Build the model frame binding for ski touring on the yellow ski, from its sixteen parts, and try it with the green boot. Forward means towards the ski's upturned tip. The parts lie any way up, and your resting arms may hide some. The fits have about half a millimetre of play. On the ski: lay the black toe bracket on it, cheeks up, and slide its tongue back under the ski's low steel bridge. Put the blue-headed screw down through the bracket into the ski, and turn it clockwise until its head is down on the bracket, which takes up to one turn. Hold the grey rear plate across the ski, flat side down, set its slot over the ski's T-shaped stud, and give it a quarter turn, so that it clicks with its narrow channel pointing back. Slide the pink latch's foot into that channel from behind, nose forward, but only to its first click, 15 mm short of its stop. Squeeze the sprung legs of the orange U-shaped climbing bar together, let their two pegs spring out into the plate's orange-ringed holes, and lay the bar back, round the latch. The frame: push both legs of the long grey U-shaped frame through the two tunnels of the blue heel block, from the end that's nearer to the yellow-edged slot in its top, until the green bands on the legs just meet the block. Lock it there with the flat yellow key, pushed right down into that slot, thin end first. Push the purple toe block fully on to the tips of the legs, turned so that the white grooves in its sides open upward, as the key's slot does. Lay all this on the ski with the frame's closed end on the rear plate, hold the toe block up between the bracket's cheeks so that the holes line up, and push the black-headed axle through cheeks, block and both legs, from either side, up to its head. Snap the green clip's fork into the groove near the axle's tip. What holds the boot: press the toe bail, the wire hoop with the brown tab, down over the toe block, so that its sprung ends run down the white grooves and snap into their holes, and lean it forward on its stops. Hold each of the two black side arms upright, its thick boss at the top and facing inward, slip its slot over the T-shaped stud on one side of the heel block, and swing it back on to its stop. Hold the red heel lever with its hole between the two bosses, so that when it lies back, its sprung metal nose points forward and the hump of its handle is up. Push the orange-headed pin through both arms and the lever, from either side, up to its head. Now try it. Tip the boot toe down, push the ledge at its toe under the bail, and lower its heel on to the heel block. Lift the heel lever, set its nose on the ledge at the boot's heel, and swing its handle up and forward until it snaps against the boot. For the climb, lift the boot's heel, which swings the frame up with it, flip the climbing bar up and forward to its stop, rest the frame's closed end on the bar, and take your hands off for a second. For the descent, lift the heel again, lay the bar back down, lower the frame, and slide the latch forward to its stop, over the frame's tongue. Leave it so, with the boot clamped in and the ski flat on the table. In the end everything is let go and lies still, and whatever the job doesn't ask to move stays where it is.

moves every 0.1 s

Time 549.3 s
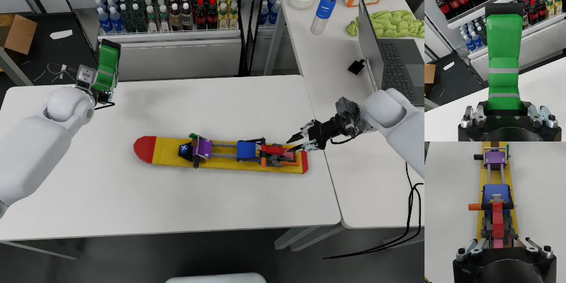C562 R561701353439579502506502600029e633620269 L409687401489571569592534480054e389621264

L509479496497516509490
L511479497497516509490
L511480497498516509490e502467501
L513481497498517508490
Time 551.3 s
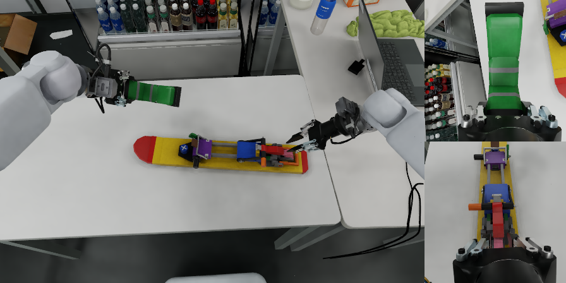C562 R561701353439579502506502600029e633620269 L444671387527581552481557420054e396588266

L520492496504517504490
L519493495504516503490
L516494497503514503490
L513494498503511502490
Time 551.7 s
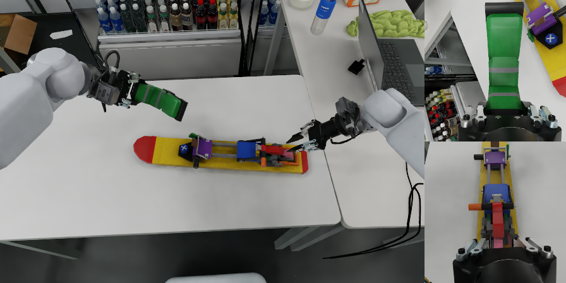C562 R561701353439579502506502600029e633620269 L451670384534581548461558429054e397588267

L507495501502505501490
L506495501502504500490
L508495500502506501490
L508495500503507501490
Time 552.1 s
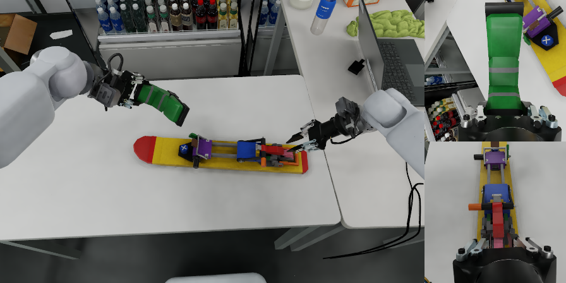C562 R561701353439579502506502600029e633620269 L453670383536581546454559434054e398588268

L508495500503507501490
L507496499502506501490
L506496500502504500490
L504495502
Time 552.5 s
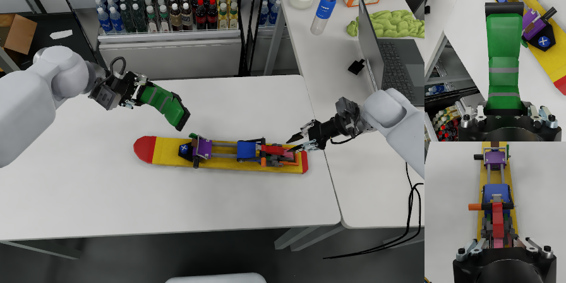C562 R561701353439579502506502600029e633620269 L455670383538581545448559438054e398588268

L502496502
L502496501
L502496501
L502496502
L501496502
L501497501
L501497501
L501498501
hold
